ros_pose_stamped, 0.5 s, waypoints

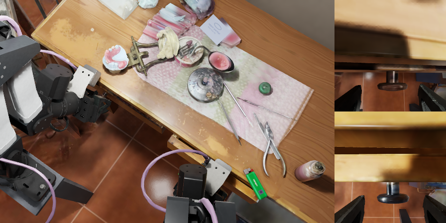R 228 -155 -56, 56 1 -83, 0 -100 -2, 59. L 251 198 -55, 61 -23 -75, 1 -95 30, 59. Camera 92 -133 887, 24 16 -96, 56 -83 0
right_pose: {position: {x: 0.2280, y: -0.1549, z: -0.0556}, orientation: {x: -0.956, y: 0.004, z: -0.292, w: 0.007}}
right_gripper: {position: 0.0595}
left_pose: {position: {x: 0.2506, y: 0.1983, z: -0.0553}, orientation: {x: 0.935, y: 0.052, z: 0.320, w: 0.143}}
left_gripper: {position: 0.0594}

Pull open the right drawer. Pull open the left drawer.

right_pose: {position: {x: 0.2281, y: -0.1587, z: -0.0556}, orientation: {x: -0.956, y: 0.005, z: -0.294, w: 0.000}}
right_gripper: {position: 0.0584}
left_pose: {position: {x: 0.2515, y: 0.1975, z: -0.0548}, orientation: {x: 0.934, y: 0.051, z: 0.322, w: 0.145}}
left_gripper: {position: 0.0582}
